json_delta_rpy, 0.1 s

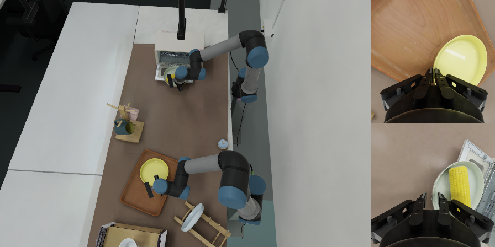R 491 -306 80, 11 -31 -95, 31 -89 33, 27. L 548 418 39, 13 -24 -96, 45 -85 28, 4. Camera 365 797 1663, 3 -45 -89, -100 -7 1

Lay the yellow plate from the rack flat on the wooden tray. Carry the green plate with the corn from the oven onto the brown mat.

{"right": {"position": {"x": 0.3, "y": 0.3, "z": -0.1}, "grip": 0.00}, "left": {"position": {"x": 0.0, "y": 0.1, "z": 0.9}, "grip": 0.25}}
